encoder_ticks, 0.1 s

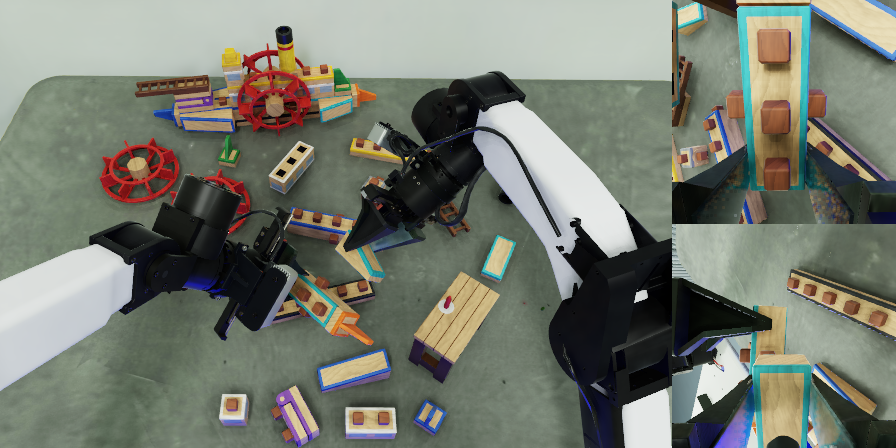R joints 20 129 125 -88 -48 -10, 364 -37 163, -30 69 -66, 33 -57 -75, 31. L joints -29 94 65 -25 22 99, 339 45 115, 27 -59 -76, -63 49 -60, 31. Camera 5 -8 708, 58 0 -81, 1 -100 0
2280,3516,3472,1045,1497,1936,31,1722,3119,2789,1759,2304,3171,31

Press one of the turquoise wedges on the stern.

2288,3495,3423,1079,1482,1955,0,1702,3119,2791,1772,2263,3196,0
